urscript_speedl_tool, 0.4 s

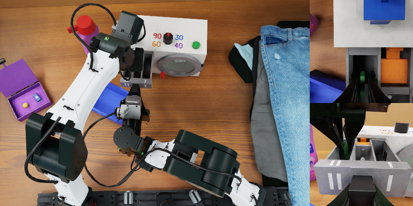R -60 754 301, 8 1 100, 100 -2 -8, 20. L -83 736 391, 2 92 38, 100 1 -8, 12. Camera 894, 0 95 33, 100 0 0

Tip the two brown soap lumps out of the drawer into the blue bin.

speedl(in_tool([0.000, 0.000, 0.000, 0.00, 0.00, 0.00]), a=5) # right
rq_move(255) # right
speedl(in_tool([0.001, 0.000, 0.000, 0.01, 0.00, 0.00]), a=5) # left
rq_move(255) # left
